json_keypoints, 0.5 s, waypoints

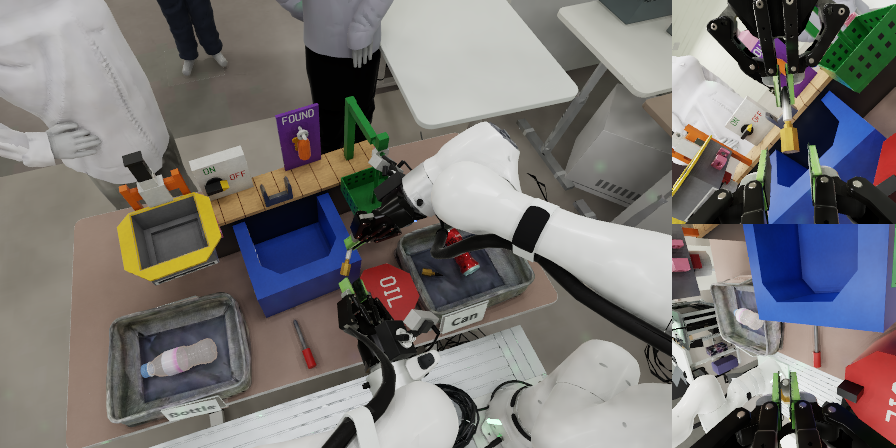R 400 -94 271, 2 71 -71, 0 -71 -71, 10. L 323 -69 247, 100 6 -5, 1 -71 -70, 34. Camera 53 45 988, 48 -15 -86, -29 -96 0
{"right": {"points": [397.8, -179.1, 355.8, 400.0, -83.7, 281.6, 399.9, -105.3, 260.1]}, "left": {"points": [203.8, -76.3, 252.7, 323.7, -88.4, 228.0, 323.2, -49.9, 266.0]}}

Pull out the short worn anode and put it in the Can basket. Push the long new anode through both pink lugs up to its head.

{"right": {"points": [397.8, -179.1, 355.9, 400.1, -87.4, 277.8, 400.0, -101.6, 263.7]}, "left": {"points": [228.8, -76.6, 250.6, 348.6, -89.2, 225.7, 348.3, -50.7, 263.8]}}
